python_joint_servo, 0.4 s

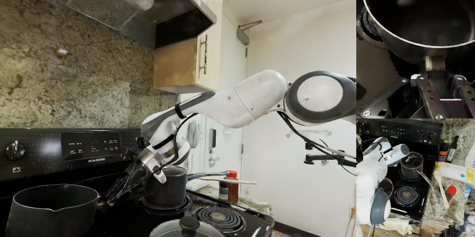R joints -5 40 4 -83 58 134 87, 808 91 41, 40 63 -67, 81 -58 -6, 27. Camera 348 500 317, 46 -89 2, -89 -46 5
arm.servo_j([-0.088, 0.701, 0.071, -1.455, 1.021, 2.345, 1.511])
arm.gripper.move(0.027)

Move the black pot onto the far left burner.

arm.servo_j([-0.030, 0.655, 0.029, -1.385, 0.866, 2.264, 1.605])
arm.gripper.move(0.000)
